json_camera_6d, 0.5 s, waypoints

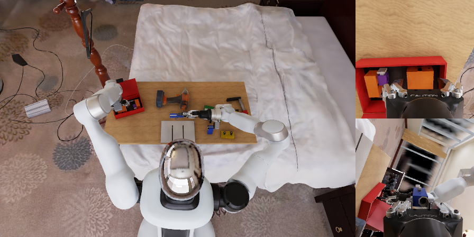R 4 -23 1232, -100 1 -9, 9 -17 -98, 30. L -382 -64 1435, -10 29 95, -95 27 -18, 82. Camera 1376, 1 -51 -86
{"right": {"position": [0.004, -0.023, 1.232], "rotation": [0.024, 0.986, -0.167, 0.088, -0.169, -0.982], "gripper": 0.030}, "left": {"position": [-0.382, -0.064, 1.435], "rotation": [0.311, 0.918, -0.248, -0.946, 0.272, -0.178], "gripper": 0.082}}

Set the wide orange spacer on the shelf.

{"right": {"position": [0.004, -0.023, 1.233], "rotation": [0.024, 0.986, -0.168, 0.088, -0.169, -0.982], "gripper": 0.000}, "left": {"position": [-0.383, -0.064, 1.443], "rotation": [0.315, 0.919, -0.236, -0.944, 0.278, -0.178], "gripper": 0.031}}
